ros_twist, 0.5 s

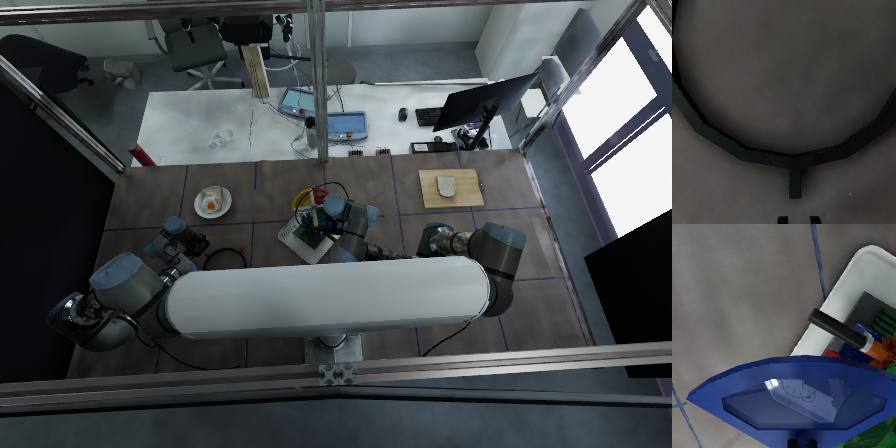R 456 -68 331, 31 -12 -94, 24 97 -4, 8. L 445 639 54, 0 0 -100, -79 61 0, 16. Camera -192 -6 1651, 42 -3 -91, -7 -100 0

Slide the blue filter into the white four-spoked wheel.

right_twist: {linear: {x: 0.021, y: 0.049, z: -0.009}, angular: {x: -0.02, y: -0.04, z: -0.14}}
right_gripper: {position: 0.000}
left_twist: {linear: {x: 0.000, y: 0.000, z: 0.000}, angular: {x: 0.00, y: 0.00, z: 0.00}}
left_gripper: {position: 0.016}
